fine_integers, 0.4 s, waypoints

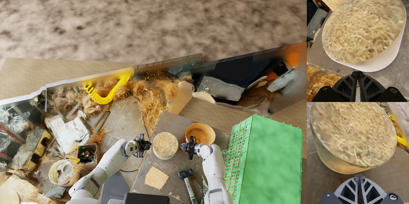R 435 -195 106, 29 57 -77, 93 3 37, 0. L 430 22 110, 33 -55 -77, -93 -3 -38, 0. Camera 59 -8 1447, 46 2 -89, 8 -100 2
43521,-19518,10605,-18332,-21335,-9822,0,43044,2179,11004,19118,-20906,10067,0

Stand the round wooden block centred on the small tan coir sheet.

43520,-17994,9299,-18316,-21324,-9810,0,43131,573,9277,19108,-20897,10045,0
